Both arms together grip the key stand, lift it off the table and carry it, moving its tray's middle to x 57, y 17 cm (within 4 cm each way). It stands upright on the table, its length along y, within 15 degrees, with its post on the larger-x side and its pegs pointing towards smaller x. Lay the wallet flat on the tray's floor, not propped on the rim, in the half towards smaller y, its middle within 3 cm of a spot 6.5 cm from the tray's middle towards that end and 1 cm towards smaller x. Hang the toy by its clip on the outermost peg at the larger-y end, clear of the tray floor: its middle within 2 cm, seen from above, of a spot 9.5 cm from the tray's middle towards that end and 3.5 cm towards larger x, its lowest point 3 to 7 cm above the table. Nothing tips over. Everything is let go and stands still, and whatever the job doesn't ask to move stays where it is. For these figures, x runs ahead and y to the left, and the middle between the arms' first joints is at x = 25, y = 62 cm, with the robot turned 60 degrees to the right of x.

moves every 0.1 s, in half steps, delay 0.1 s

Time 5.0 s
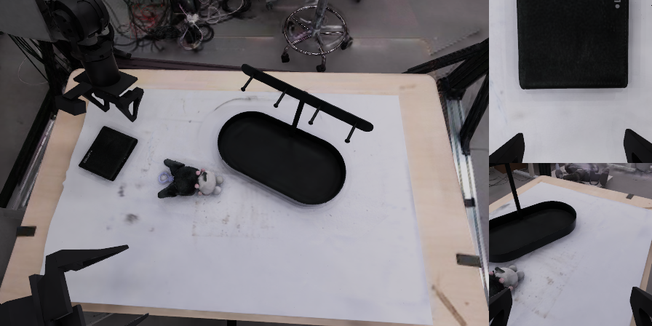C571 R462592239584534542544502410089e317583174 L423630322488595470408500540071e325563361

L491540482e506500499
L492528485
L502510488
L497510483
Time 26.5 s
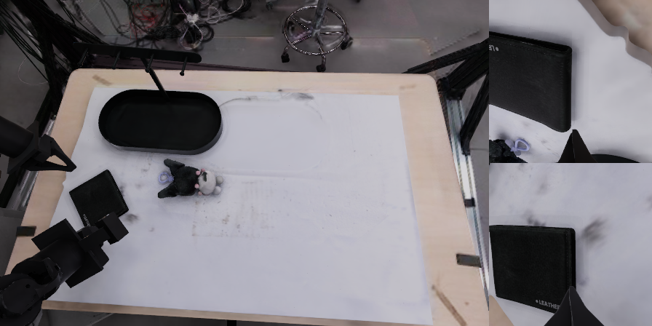C571 R425628259497586550549545426000e420542130 L404629289539590483448537577000e281578338

L504498499
L504498499
L502498498
L502498498
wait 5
R498518500 L500516498
R496534499 L499530496
R496542499 L498540498
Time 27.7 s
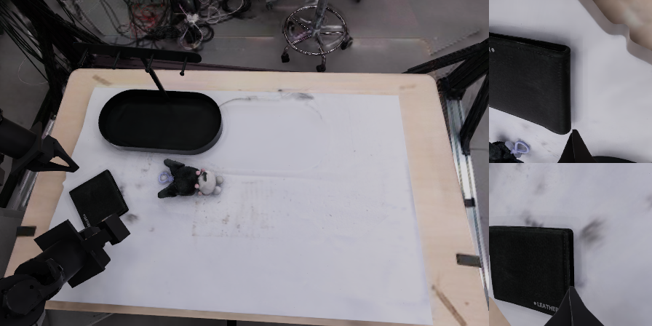C571 R426631259498586551549545426000e420543130 L405630289539590482449538577000e282578337

R492540501 L499540496
R495528505 L503530494
R497520508 L503524492
R494512509 L506514491
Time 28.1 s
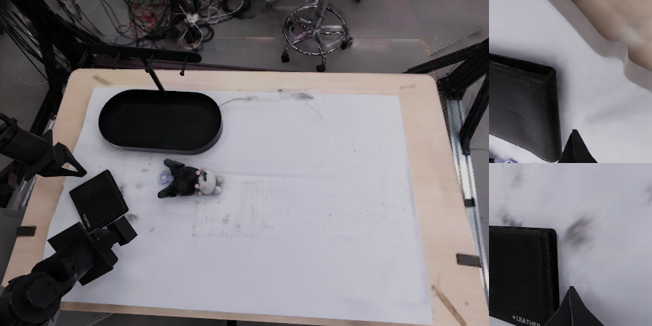C571 R425637259497586551549545425000e419546132 L405637288539590482449538577000e282579336

R492510509 L505512493
R488506512 L507508495
R488504514 L505506497
R487502516 L502504498
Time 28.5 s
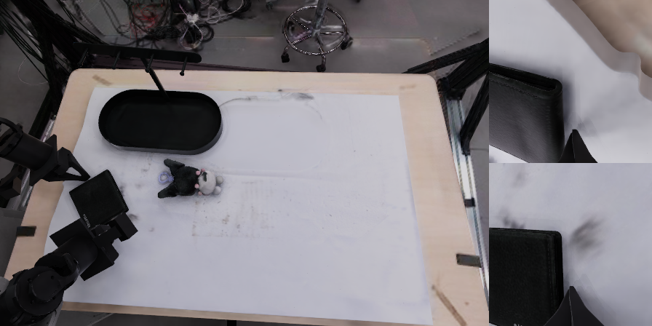C571 R424638261497586551549546426000e419547134 L406638286539590482449538577000e283580334

R487502516 L502506500
R490500511 L502504502
R493500505
R496502501
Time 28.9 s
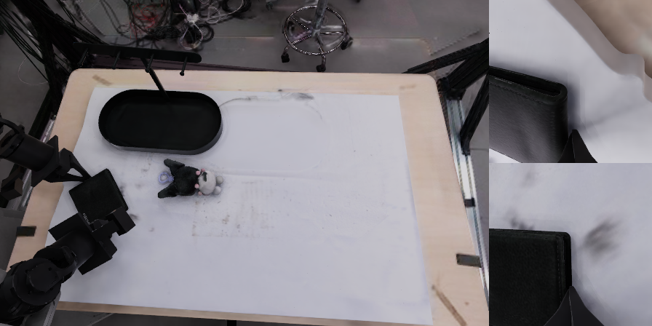C571 R423638263498586550549545425000e419549135 L406639286539590482449538577000e283580334

R496502501
R496500501
R496500501
R496500501
hold
R495500505500498500506 L498500500500500500506
R492500509
R492500511 L500500498
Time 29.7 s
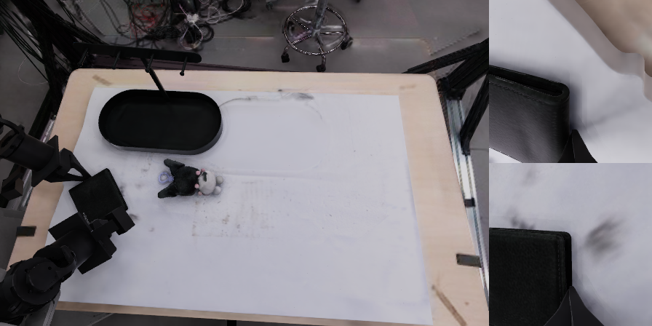C571 R422638263498586550550545425000e419549136 L406639286539590482449537577000e283580334

R492500513 L501500494
R490496512 L501498494
R490496511 L503496492
R492490511 L506488491
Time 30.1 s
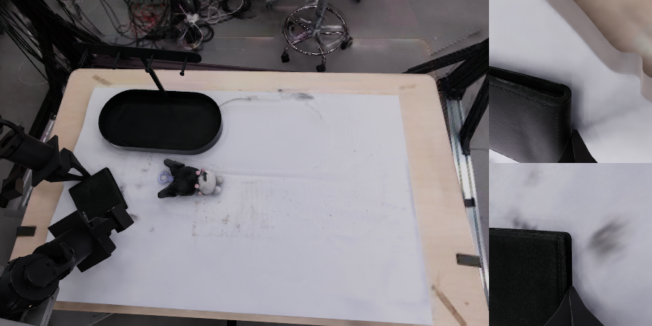C571 R422638264498587550550544425000e419550136 L406639287539591483449536578000e284580334

R492484509 L506482491
R493474507 L503474492
R495466507 L506466491
R499474506 L506474489
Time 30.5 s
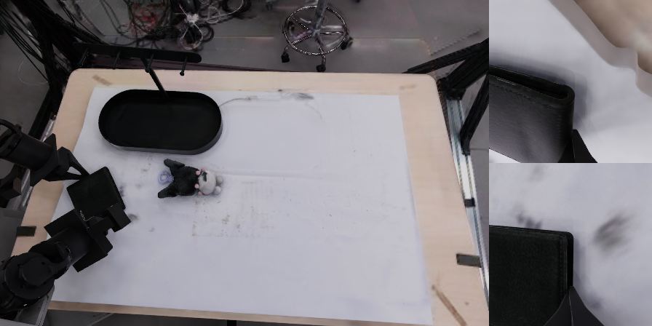C571 R420637263498587549549543424000e419549136 L406636287538591485448535578000e284580334

R501484508 L506486489
R500488510 L502492488
R501488508 L502494488
R500488510 L502494488
R500488510 L502494490
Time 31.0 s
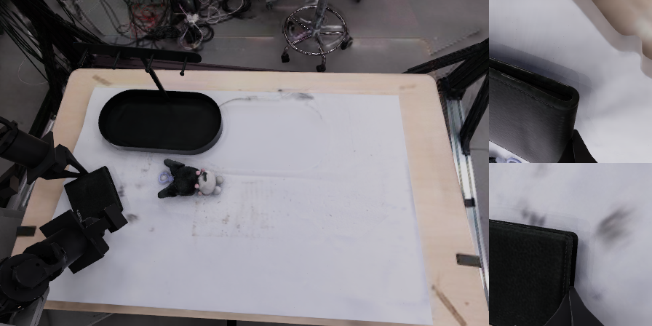C571 R420636263497587548549543425000e419549136 L407635287539591485448535578000e284580334

R501488508 L502494490
R499490508 L501496492
R497494508 L501498492
R497496506 L501498494
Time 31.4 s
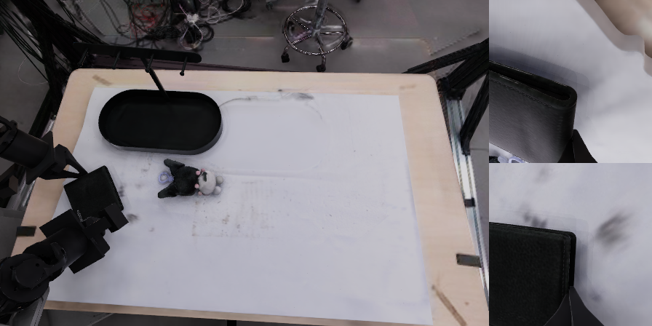C571 R421635263498587549550543425000e419548135 L407635287539591484448536578000e284580334

R495496505 L501498494
R495498505 L501498494
R495498505 L501498494
R495498505 L501498494
R495498505 L501498496
R495498505 L501498496
R495498505 L501498494
R495498505 L501498494
R495498505 L501498496
R495498505 L501498496
R498492502 L501492494
R498486500 L501486494
R509474508502496500500 L508474501498496500500
R517466517502492500500 L515466509498492500500
R547468546502480500500 L537470531500480498500
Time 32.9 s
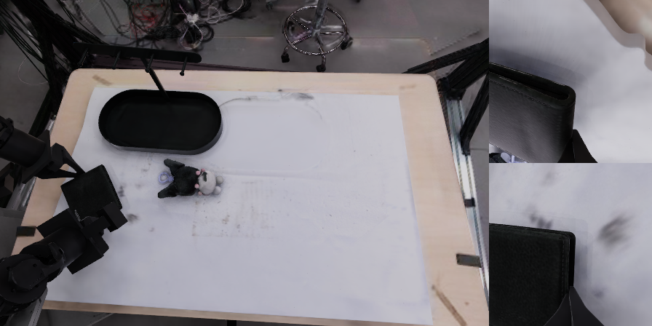C571 R422631264496587549551544426000e422547137 L407631287538591484446536576000e285581334

R572478569502470498500 L555478546502470498500
R587482585502468498500 L562484555500464498500
R586482589500466498500 L560486555500464500500
R581486588500466498500 L556488552500464500500
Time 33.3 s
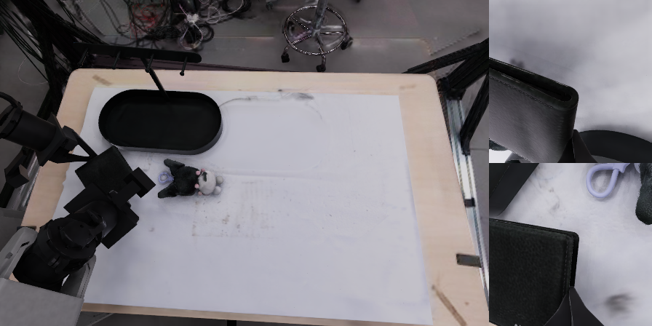C571 R437627278484586548566545441000e430547150 L418627298542590493431537562000e291583330

R581488588500466498500 L559492550502464500500
R573494585500464498500 L559494550500462500500
R571500585498464498500e565462622 L561494551502462500500
R569502584498466500500e565448632 L562498553502462500500
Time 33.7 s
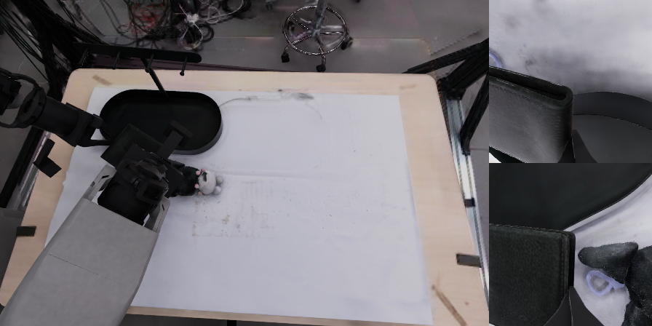C571 R453625294474586544579545459000e440545170 L428626307542591503417536542000e299586324

R573502587498460500500e562436650 L564500551502462498500
R579504596498456500500e554436673 L565500549503462496500
R580502607498452500500e539440695 L563498549502464498500
R571498607498456500500e519452692 L556496544502470498500
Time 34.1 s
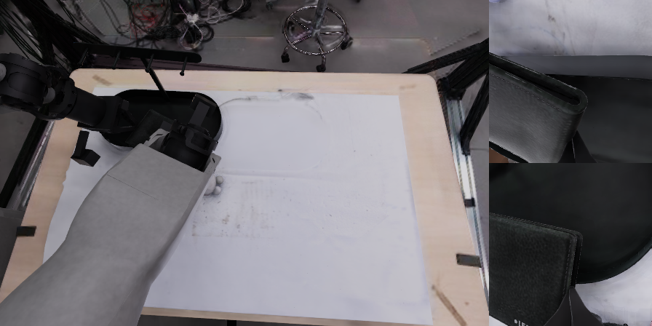C571 R464627304466586537586544475000e447538190 L439628315539591514409536520000e309588318

R560496601498460500500e500468684 L550492543502474498500
R541496582498468500500e487484650 L535492532504482499500
R526500563498474500500e480496618 L525492522504488499500
R509502542500486500500e484502572 L513494516502494498500
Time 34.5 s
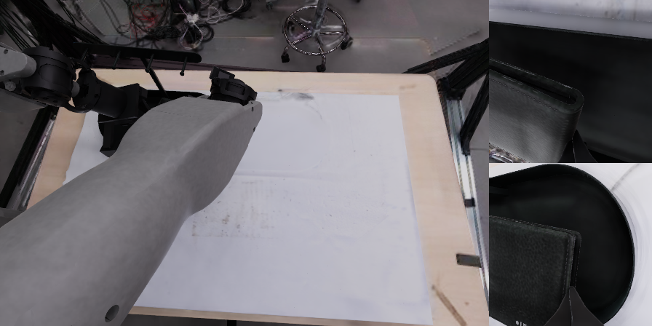C571 R473626316459586530589545492000e449534210 L445627320538591519407537508000e316589315

R497506520 L506496513
R493512495 L504496515
R494516489 L504496515
R494516489 L504496515
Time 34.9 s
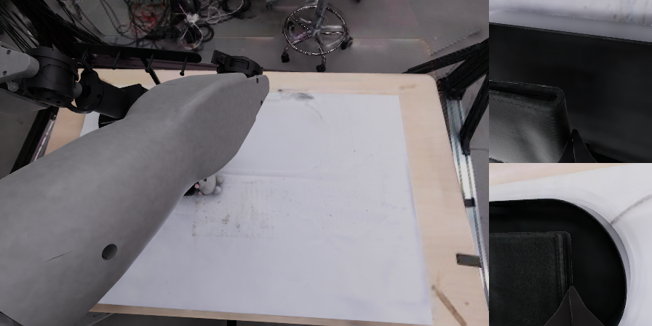C571 R473625320460586530590544494000e447534217 L446628320537591518407536508000e317589314

R494516489 L503496517
R493514491 L504496515
R495512493 L504496511
R495508495 L503496507
R496502499 L503496505
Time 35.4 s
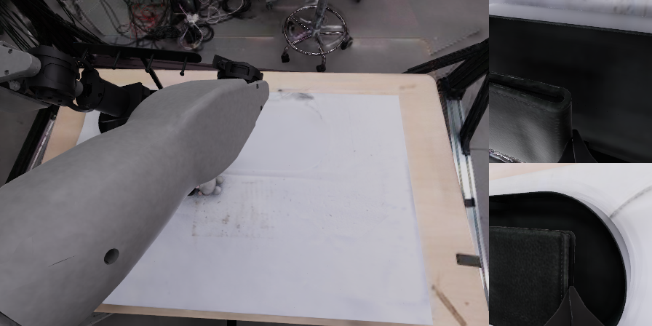C571 R473627319460587530590544493000e447534217 L446628321537591520407536507000e317589314

R496500501 L502496502
R495498503 L502496500
R495498503
R495498503
R495498503
R495498503
R495498503
R495498503
R495498503
R493504505 L500506500
R491512505 L496512499
R487526506 L492528501
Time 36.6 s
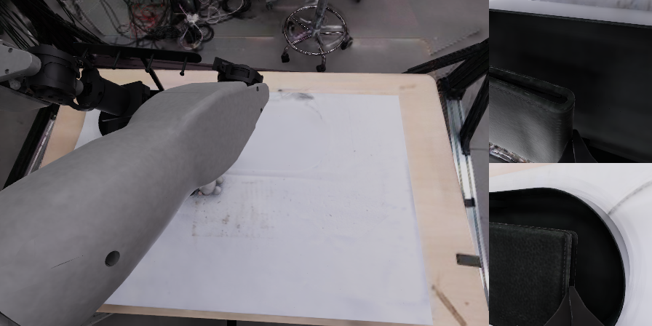C571 R474628318460587529589544492000e446536217 L446628322538590520407537507000e317589314

R480538509e473538518 L485542504
R476540512e470542519 L481548503
R472542512 L477546502
R480528511 L486534500
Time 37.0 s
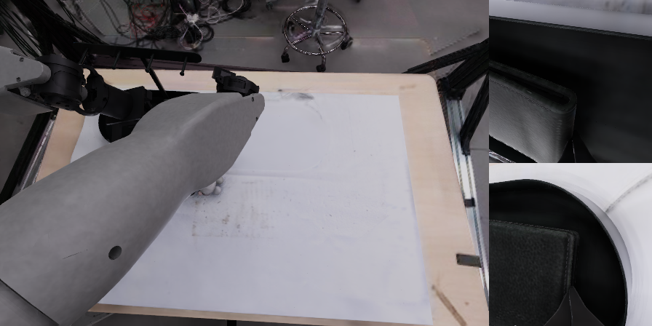C571 R471636318460587529590544492000e443540218 L444635323538590520407537507000e315589314

R488512512 L492524499
R490504512 L494514497
R490502511 L494510497
R490500511 L495506495
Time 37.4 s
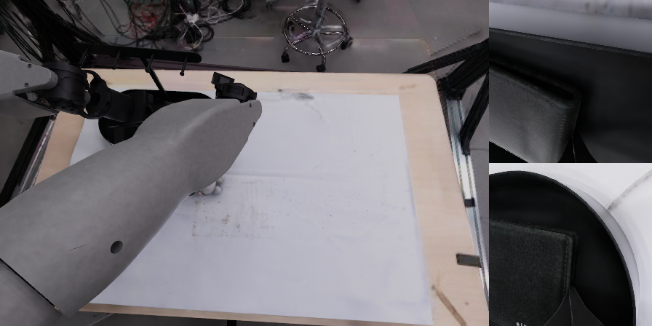C571 R471637318460587529589544492000e442542220 L444637323538590520407537507000e314589314

R490500511 L495506495
R490500511 L494506497
R490500511 L494506497
R490500511 L494504497
